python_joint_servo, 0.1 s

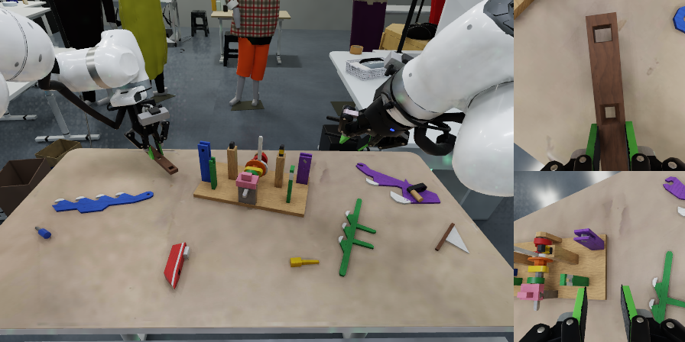R joints 54 -42 -29 -152 -49 145 79, 443 -216 244, 62 14 -77, -19 -93 -32, 36. L joints 6 37 -17 -79 -1 106 134, 673 296 54, -19 -16 -97, -66 75 0, 26. Camera -75 5 557, 79 -3 -61, -2 -100 2
right.servo_j([0.944, -0.737, -0.499, -2.660, -0.851, 2.529, 1.371])
right.gripper.move(0.036)
left.servo_j([0.099, 0.644, -0.295, -1.375, -0.010, 1.849, 2.331])
left.gripper.move(0.026)

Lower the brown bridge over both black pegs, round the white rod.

left.servo_j([0.091, 0.573, -0.300, -1.346, -0.038, 1.766, 2.247])
left.gripper.move(0.000)
